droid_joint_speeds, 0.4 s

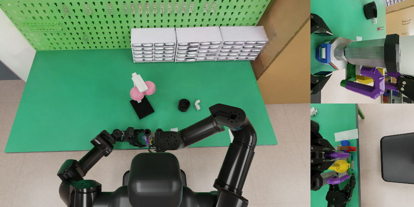R joints -105 -24 127 -134 15 23 61, 316 -29 181, 26 0 -97, 1 100 0, 14. L joints -19 39 -55 -77 23 -11 -50, 377 51 32, 2 -91 -41, -100 -2 0, 78. Camera 28 -7 1248, 45 0 -89, 0 -100 0

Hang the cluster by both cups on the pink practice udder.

[0.01, 0.00, 0.01, 0.07, 0.00, -0.06, -0.02, 1.00, -0.02, -0.09, -0.03, 0.06, -0.04, 0.02, 0.03, 0.27]
